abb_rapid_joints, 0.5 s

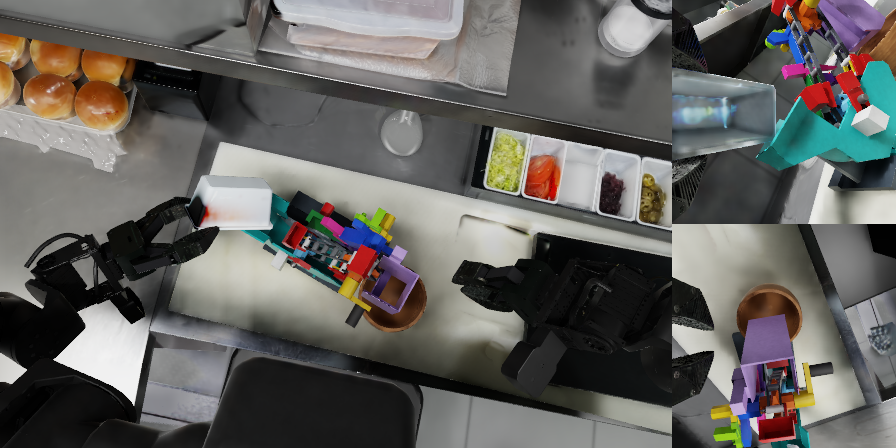R joints -38 -89 46 -133 7 -24 51, 305 -171 282, 10 51 -85, 38 77 51, 21. L joints 50 101 -25 -119 -85 55 31, 333 241 239, 66 -74 -14, 57 61 -55, 73. Camera 153 -9 1110, 23 6 -97, 23 -97 0
T_ROB_R: MoveAbsJ [-37.6,-89.2,46.4,-133.2,6.6,-24.0,50.8], vmax, fine, tool0;
T_ROB_R: g_MoveTo 21.0;
T_ROB_L: MoveAbsJ [49.5,100.7,-24.6,-119.3,-84.9,55.0,30.7], vmax, fine, tool0;
T_ROB_L: g_MoveTo 72.6;

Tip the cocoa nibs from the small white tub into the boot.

T_ROB_R: g_MoveTo 22.2;
T_ROB_L: g_MoveTo 58.5;
